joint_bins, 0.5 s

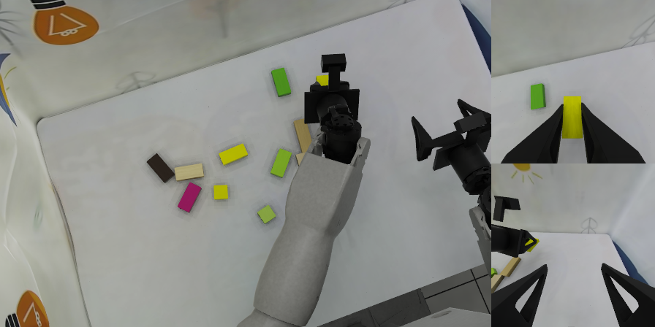R joints 31 -4 -2 125 -4 -25 -1, 442 -248 145, 93 -1 -37, 0 -100 1, 89. L joints 13 7 -41 -91 39 46 -36, 586 -90 66, 66 -21 -72, -30 -95 0, 28. Camera 295 185 1251, 17 -6 -98, -35 -94 0

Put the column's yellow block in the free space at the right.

128 128 128 128 128 128 128 252 149 131 99 154 137 110 145 0
